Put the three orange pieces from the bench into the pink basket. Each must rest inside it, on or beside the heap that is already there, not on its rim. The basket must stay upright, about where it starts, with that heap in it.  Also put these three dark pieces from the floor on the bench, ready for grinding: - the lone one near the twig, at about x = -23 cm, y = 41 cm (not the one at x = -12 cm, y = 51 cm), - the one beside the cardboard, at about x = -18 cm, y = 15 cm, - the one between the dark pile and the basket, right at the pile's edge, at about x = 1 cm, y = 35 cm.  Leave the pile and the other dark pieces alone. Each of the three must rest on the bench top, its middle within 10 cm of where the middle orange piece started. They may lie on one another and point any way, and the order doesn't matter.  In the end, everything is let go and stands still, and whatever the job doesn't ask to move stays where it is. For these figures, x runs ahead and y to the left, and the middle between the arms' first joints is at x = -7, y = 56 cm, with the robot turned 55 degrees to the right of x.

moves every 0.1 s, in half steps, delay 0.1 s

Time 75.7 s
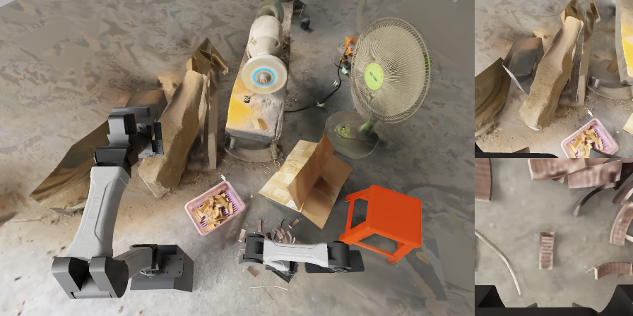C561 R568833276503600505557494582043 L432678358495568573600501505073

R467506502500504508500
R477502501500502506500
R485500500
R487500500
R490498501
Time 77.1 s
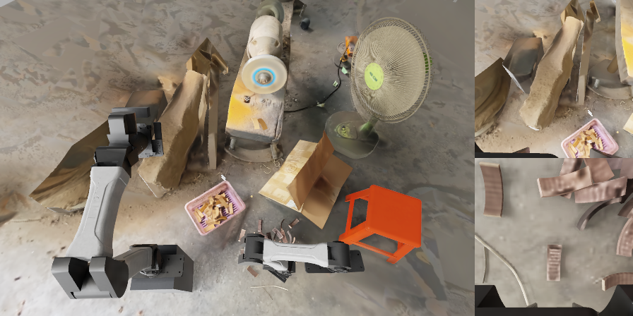C561 R564833277499600506558496581043 L432678358495568573600501505073

R504500499
R504500499
R504500499
R504500501
hold
R504500501
R504506499
R504512499
R503530501500504500500
R504546501501506502500
R517556501
R533558498499506496500
R533552498499506496500
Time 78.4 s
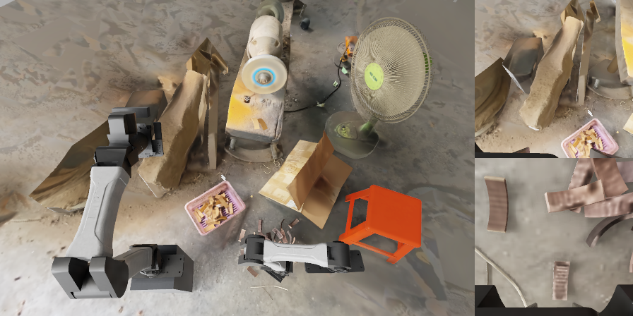C561 R560841277494600506558499581043 L432678358495568573600501505073

R531546499499506496500
R529536499499506496500
R527530498499504496500
R527522498501504496500
R527516498
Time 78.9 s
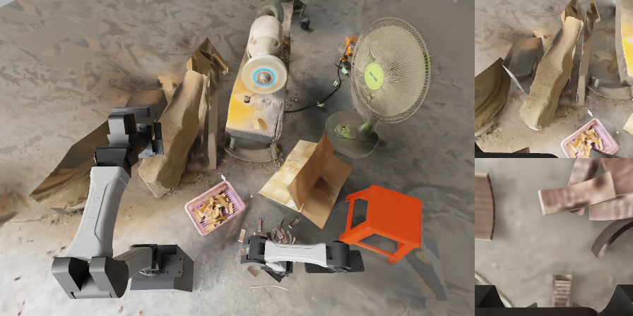C561 R560848277492599506560500580043 L432678358495568573600501505073

R529512497500504494500
R530510497500504494500
R532508496500504494500
R535508498500504492500
R533508498500504494500
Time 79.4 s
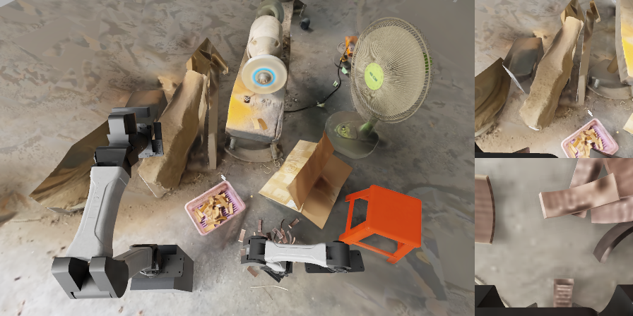C561 R560848277492599506560500580043 L432678358495568573600501505073

R529506497500502494500
R516502499
R504502501
hold
hold
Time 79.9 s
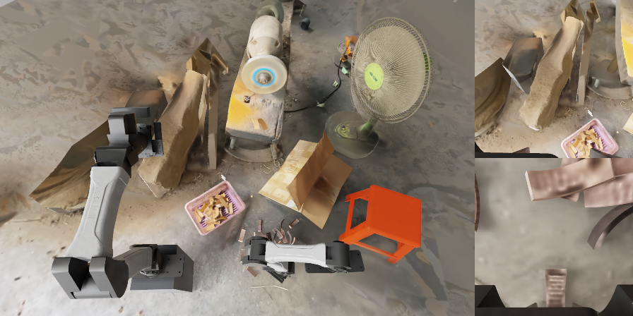C561 R563849277494600506561499579043 L432678358495568573600501505073

hold
hold
hold
R503498501499500498460
R503498501499500498460
R503498501499500498472
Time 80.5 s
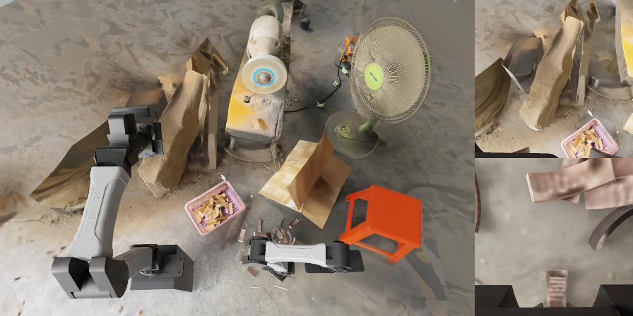C561 R563849277494600506561499579024 L432678358495568573600501505073

R503498501499500498482
R503498501499500498482
R503500501499500498482
hold
hold
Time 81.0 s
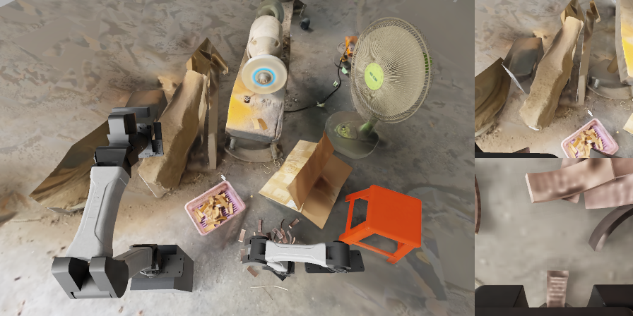C561 R563849277494600505562500579019 L432678358495568573600501505073

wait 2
R468490506502498506490
R440480508504498511490
R446468508503498510490
R456458507502498508490
R478440505501498502490
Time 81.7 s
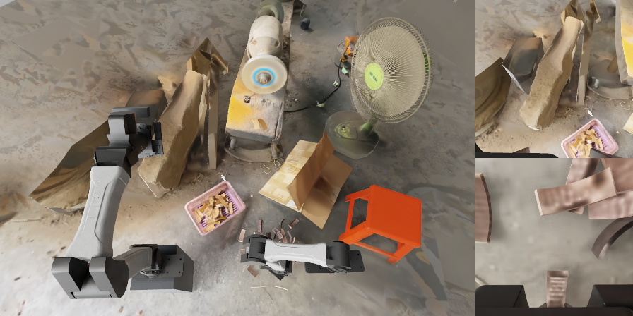C561 R558846278492600505562501579019 L432678358495568573600501505073

R496426501501498497490
R487396506501500497490
R467376515500504500490
R436362530500506506490
R417360543500510513490
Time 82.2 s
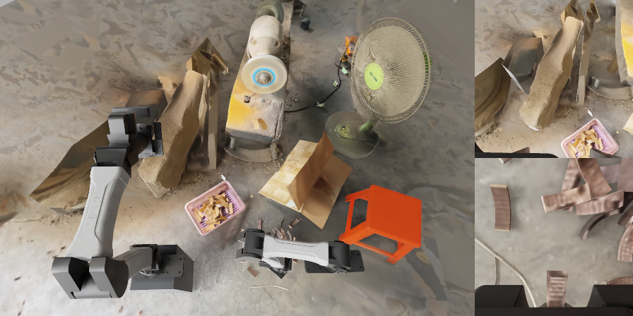C561 R556826279497600505563498577019 L432678358495568573600501505073

R410366560500510515490
R415374570498510515490
R428384585500512513490
R440390590497510511490
R456394593497510511490
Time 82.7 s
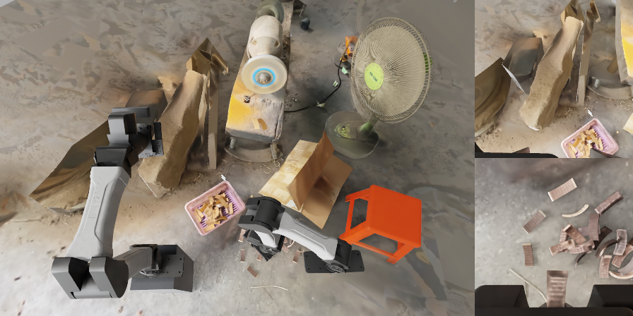C561 R537803295486599510572503569019 L432678358495568573600501505073

R465396597497508511490
R476394599499508511490
R485390601500506513490
R491384605504506513490
R496380608505506515490
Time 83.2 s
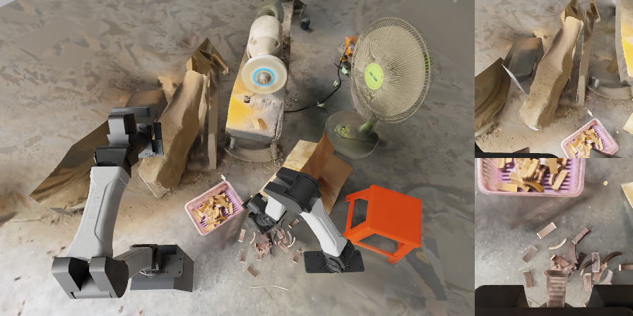C561 R532780321480597516580507559019 L432678358495568573600501505073

R507378605507506515490
R515378602509504514490
R523378600510504513490
R523378600512502513490
R522380604514500510490
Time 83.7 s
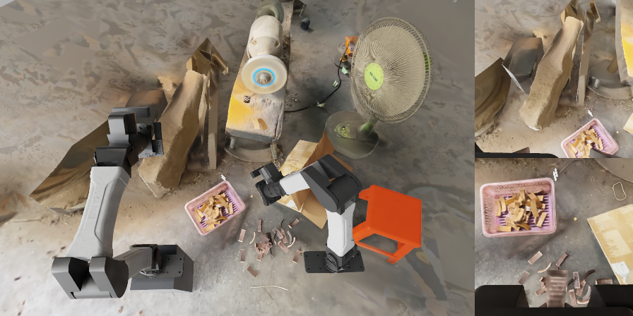C561 R536759343475593526585508552019 L432678358495568573600501505073

R519380607514500510490
R517382610516498510490
R517382610516498512490
R516394612516496510490
R512404613515496508490
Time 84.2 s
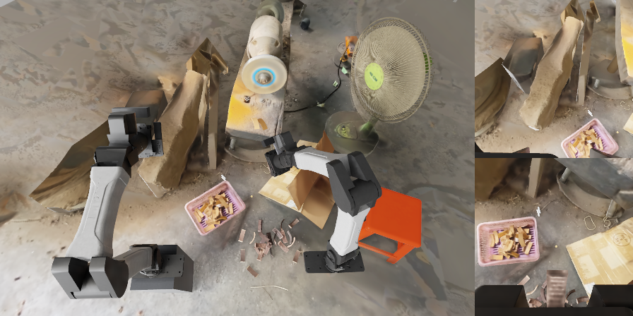C561 R542738368473589537588507548019 L432678358495568573600501505073

R503412623517494507490
R497428626514492506490
R494450628512492505490
R494462630511492503490
R498472628511492503490
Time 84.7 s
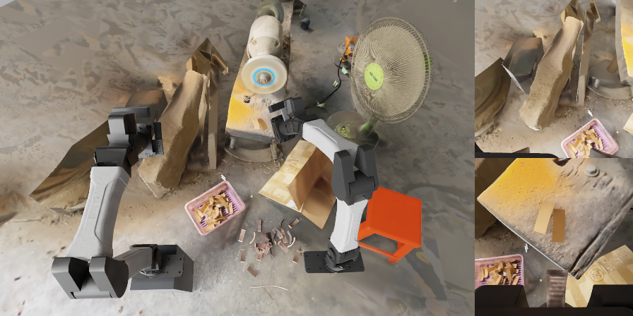C561 R545716401470580553588501548018 L432678358495568573600501505073

R500480628511490503490
R502508608509490501490
R503534589504490499490
R496568554494492500490
R488590535489492499490
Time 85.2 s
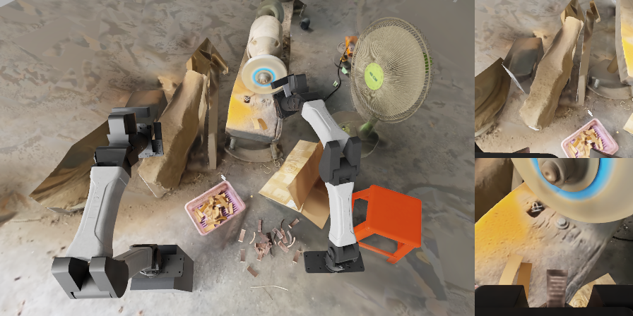C561 R547714425470574560587496549018 L432678358495568573600501505073

R483590514487492500490
R483580505488492502490
R482558503492494502490
R481540506497494503490
R480528508499494504490
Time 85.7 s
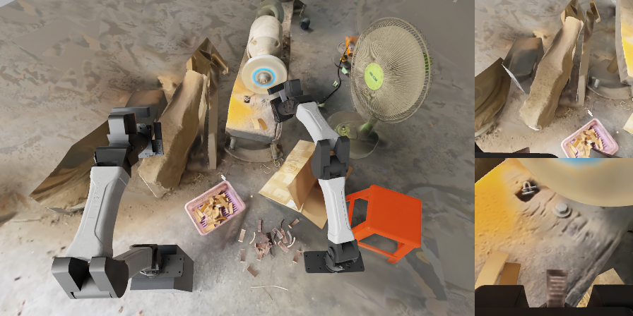C561 R548726426471579554586498550018 L432678358495568573600501505073

R480524508499494504490
R481522506499494504521
R482522503499494504521
R482520502499496504521
R482520502499496504500
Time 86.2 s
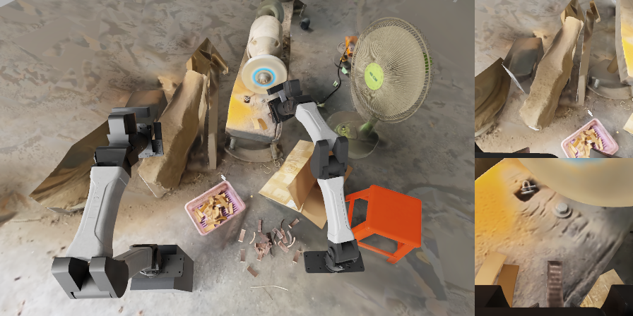C561 R547727427470579554586498551039 L432678358495568573600501505073

R482520502499496504500
R482520502499496504500
R482520503499496504500
R487518504
R492508507
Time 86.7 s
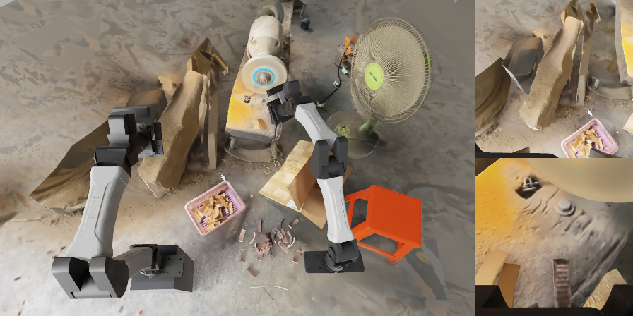C561 R547730426469580552586500552040 L432678358495568573600501505073

R494496508
R494496508
R494496508
R498498507
hold
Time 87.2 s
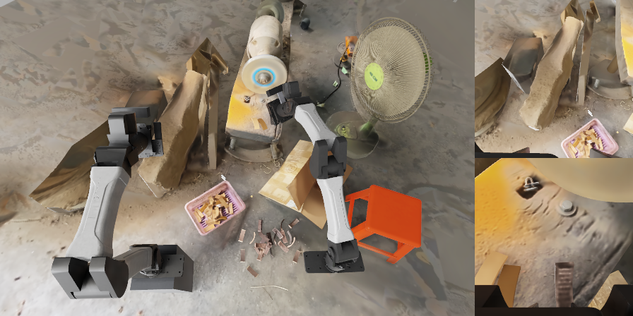C561 R546730427468579552585500552040 L432678358495568573600501505073

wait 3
R499464504506500500500
R499426509513500502500
R500412508516500503500
R502398506518502503500
R504376492518502505500
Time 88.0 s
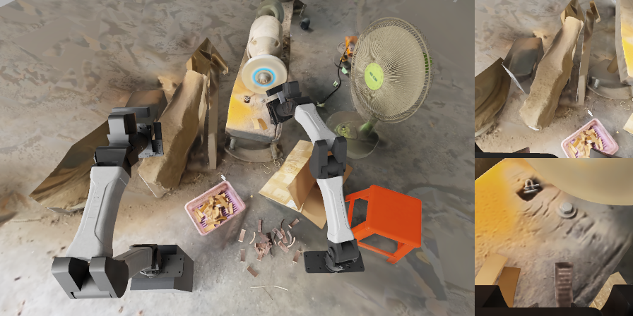C561 R546730428468578553585500552040 L432678358495568573600501505073

R506356479520504504500
R498358465523508506500
R483368459526512509500
R473394454526514511500
R462416453526516511500
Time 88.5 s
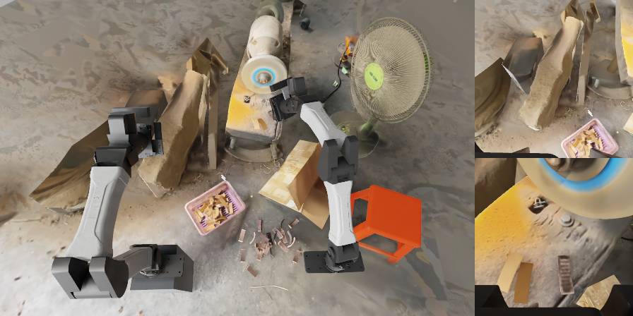C561 R545714421466573560586499550040 L432678358495568573600501505073

R465436456524516509500
R474446462524518509500
R487452477521518508500
R493458485519518507500
R496482501513514502500
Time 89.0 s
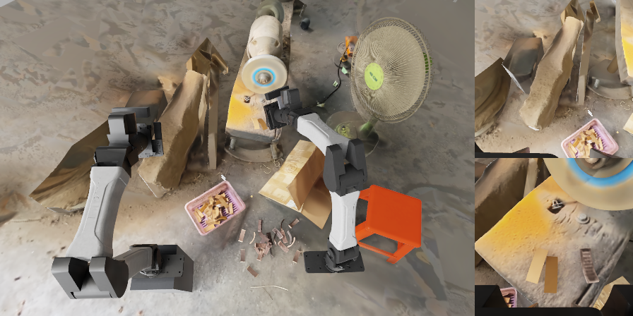C561 R538715413466568565589501546040 L432678358495568573600501505073

R498510507504512499500
R500508506504508499495
R501512504501508497495
R504510501499506496500
R504504499499506496500
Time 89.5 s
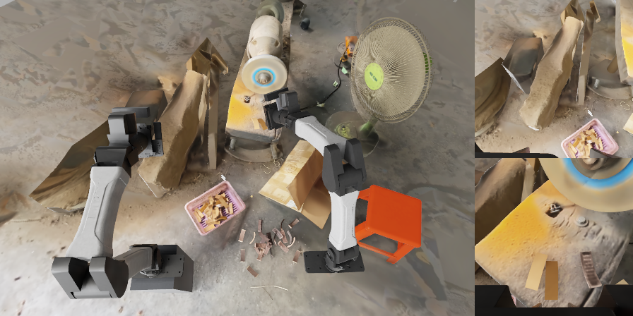C561 R537717414466566567590501544033 L432678358495568573600501505073

R503498497499506496500
R504494499501506497500
R504492499501506497500
R504492499501506497500
R503490497501506497500
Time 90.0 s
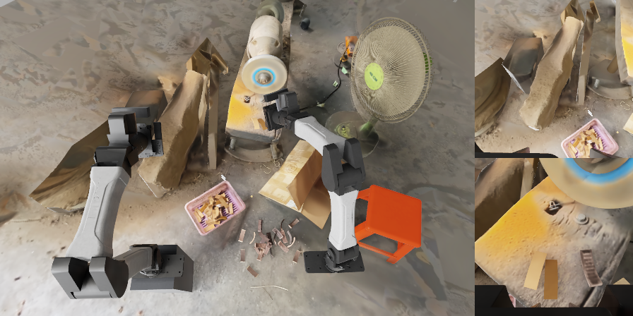C561 R537718414467566567590500543034 L432678358495568573600501505073

R501492497
R501492497
R503492497
R503492497
R503492497
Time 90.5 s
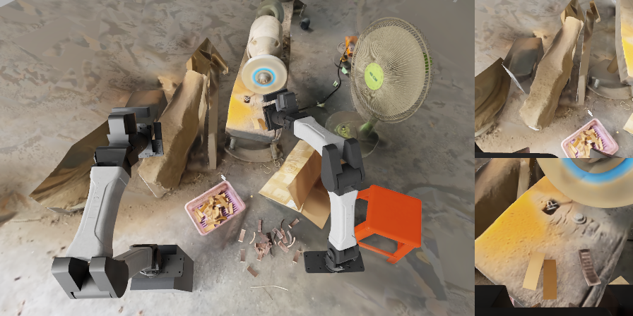C561 R537718414469566568591499541034 L432678358495568573600501505073

R501492497
R500500500
R497506503500498500500
R491516511
R486526517497496499500
R482534524
R479548525
R482560516492496496500
R485564513492496496500
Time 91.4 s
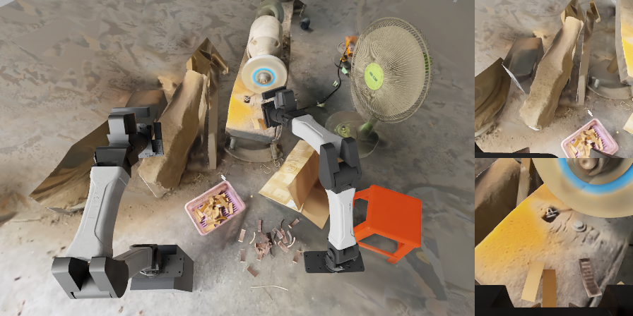C561 R535719418469565569591499542034 L432678358495568573600501505073

R488556514493496498500
R490548514495498497500
R492542513
R492540509
R492534507
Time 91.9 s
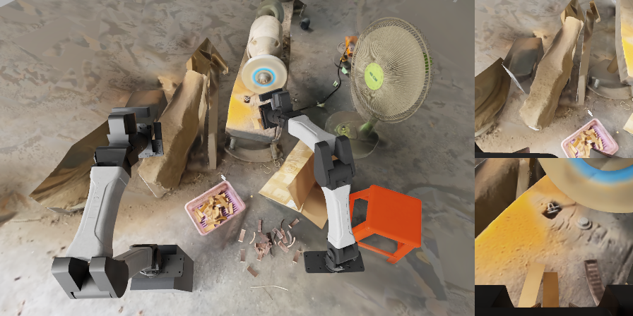C561 R534724420469566568591499542034 L432678358495568573600501505073

R492530507
R494528506
R495528504
R498532501495498497500
R497534499495498497500
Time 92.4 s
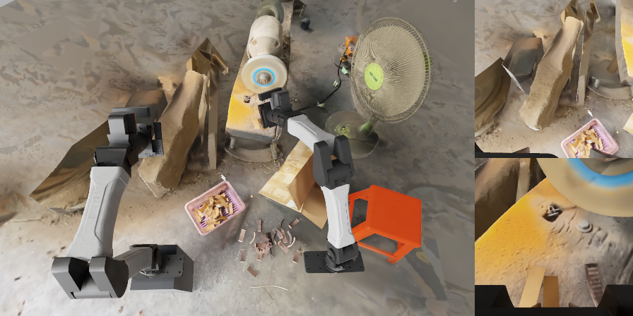C561 R533724422469565569591499542034 L432678358495568573600501505073

R499532496495498497500
R499522498
R498508501
hold
R499494503
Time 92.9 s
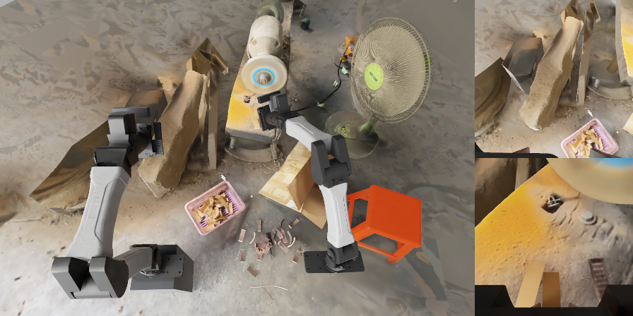C561 R533728421469568567591499542034 L432678358495568573600501505073

R498494501
hold
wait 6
R500496500500500500466
R500498500500500500466
R500496500500500500480
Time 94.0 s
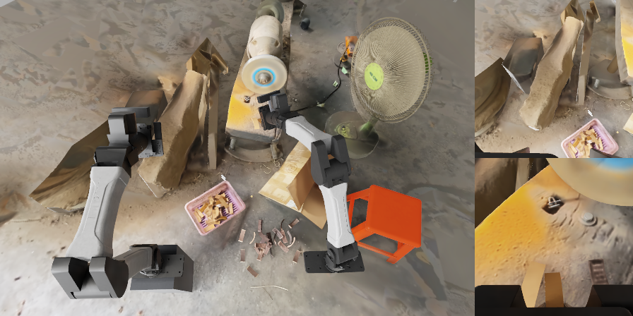C561 R533728421469568567590499543019 L432678358495568573600501505073

R500496500500500500482
R500496500500500500482
R500496500500500500482
hold
hold
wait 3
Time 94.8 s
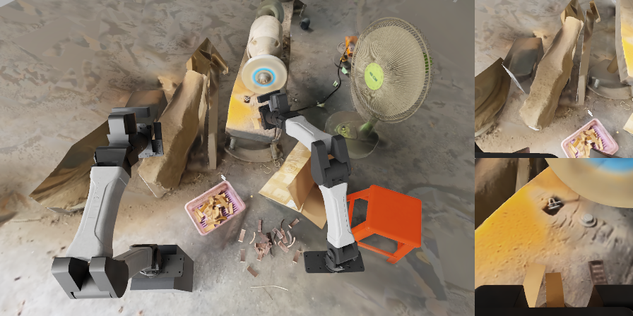C561 R533728421469568567590499543019 L432678358495568573600501505073

hold
R499464503505500503490
R498428507512500505490
R498408507516500505490
R499392504519500507490
R505368494521500508490
R509360481521500508490
R496386453514498506490
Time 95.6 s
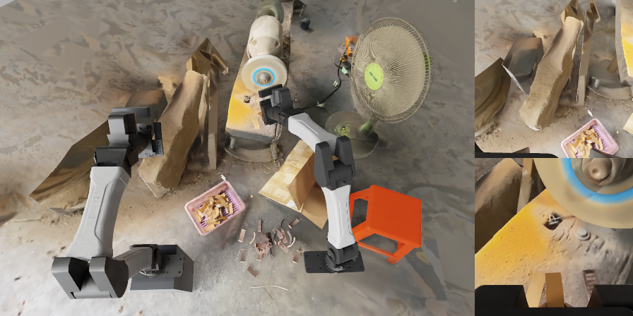C561 R533716422467562571590498543019 L432678358495568573600501505073

R481420431509496503490
R446470401501490502490
R418504383495486504490
R401530378492484502490
R399538383495486504490
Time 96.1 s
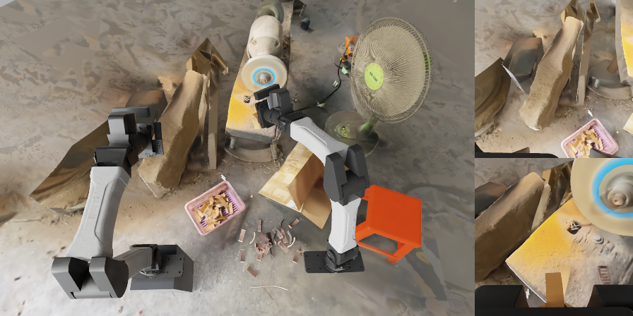C561 R521707403460562568585498552019 L432678358495568573600501505073

R403574404492490502490
R407606422490494501490
R411622448489498499490
R415646462489500497490
R427668466486502494490
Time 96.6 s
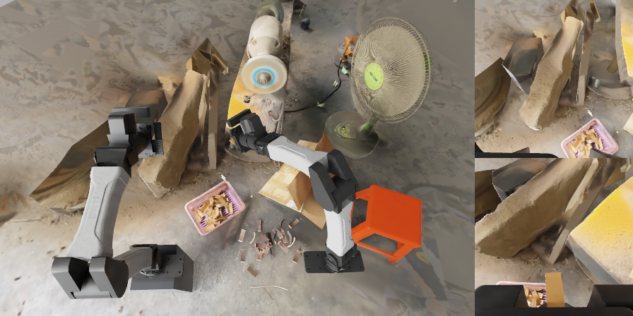C561 R502721385454567558579500562019 L432678358495568573600501505073

R431662473488504495490
R430646484493506498490
R428634491498506501490
R433632487499504503490
R443640478498504501490
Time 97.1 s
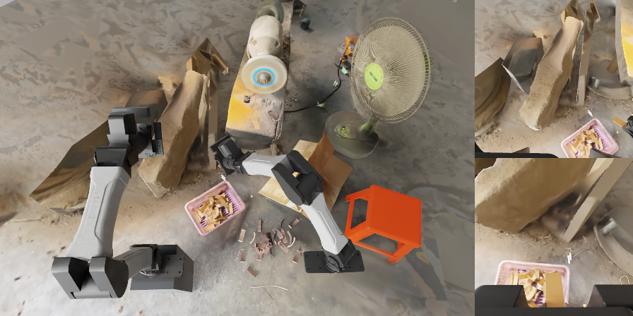C561 R489755376460578548576500565019 L432678358495568573600501505073

R454648466497504499490
R462654459497504497490
R471656453497504497490
R476654449497504499490
R483654451497506499490
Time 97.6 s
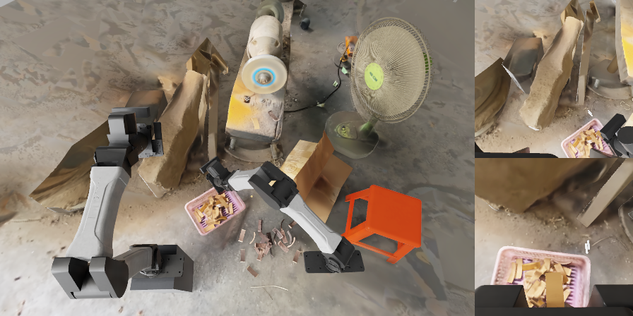C561 R481784366463583542574498568019 L432678358495568573600501505073

R486654454500506500490
R488652462501506502490
R494650466503506503490
R497632482504506507490
R497616497505508511490
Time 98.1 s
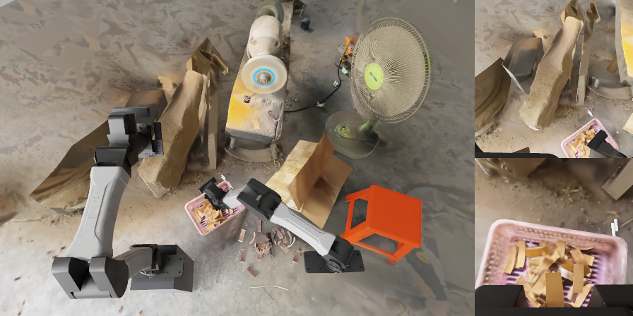C561 R479818354466586539572497569019 L432678358495568573600501505073

R496586508506508513490
R493564513508508512490
R495546512507508510490
R497538511507508510490
R504534507505508509490
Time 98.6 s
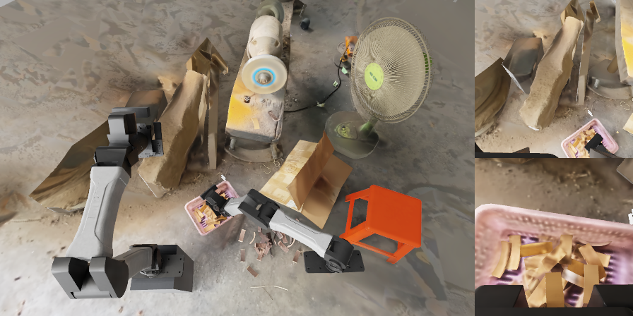C561 R478830355464583542573497569019 L432678358495568573600501505073

R509536503502508508490
R511534501502506506490
R513530500502506506490
R513522500501506504514
R511518501501506504514
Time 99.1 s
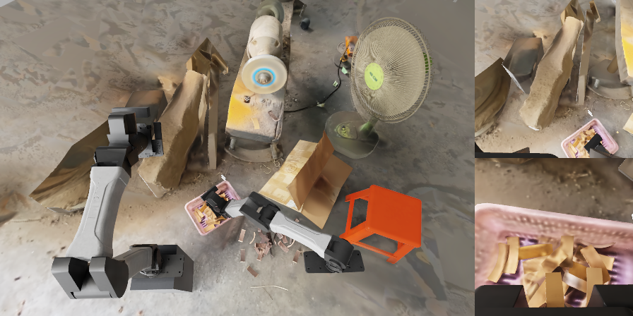C561 R478833355463583542573498569019 L432678358495568573600501505073

R509516501502506506514
R509516501502506506500
R511518501501506504500
R513518500501506502500
R516518497
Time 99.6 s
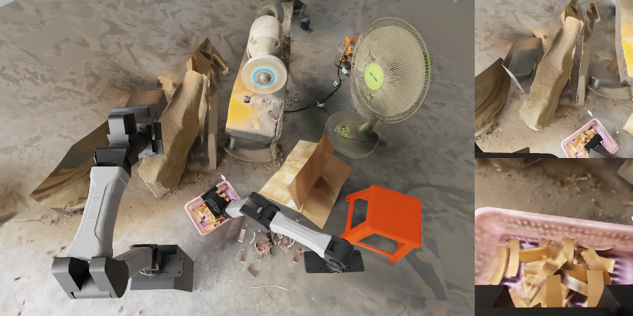C561 R478834355461581544574498568032 L432678358495568573600501505073

R510510499
hold
R495494506
R495494504
R497494503
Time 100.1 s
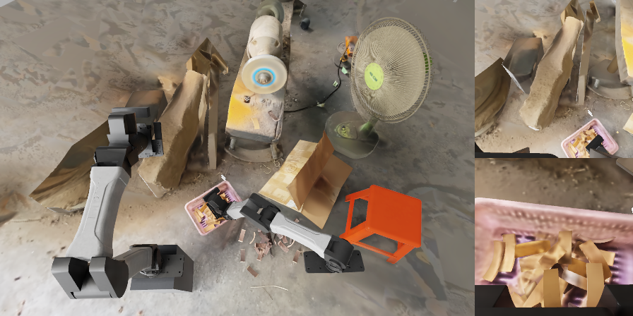C561 R479836354462582544575498567032 L432678358495568573600501505073

R497496503
R499496503
R496496501
R496496501
R498496501
R499496503
R498496501
R498496501
R498496501
R476462516502500506500
R453428531505500509500
R453408529505500509500
R448392529504498507500
R454362521502500506500
R464346513
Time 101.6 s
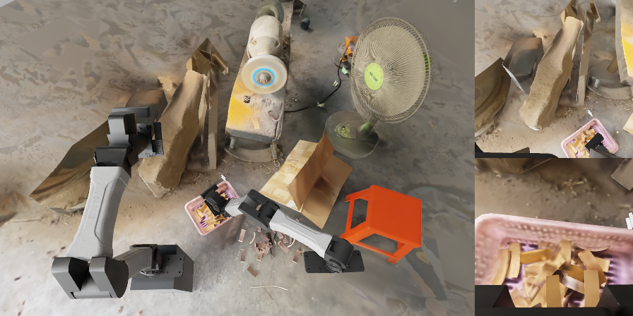C561 R476825357462581545575499567032 L432678358495568573600501505073

R495360476496510499500
R514378452492520496500
R542438407489538491516
R563490372486552488516
R594558351488566483508
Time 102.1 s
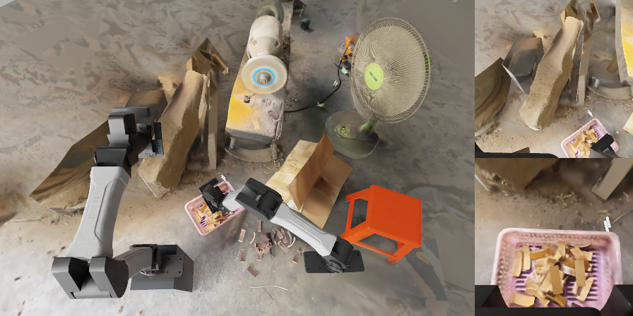C561 R479805350469584545581498558045 L432678358495568573600501505073

R620600347492576480500
R620602375505582484500
R626606394515584487500
R631592415520576490500
R624574434525566492500
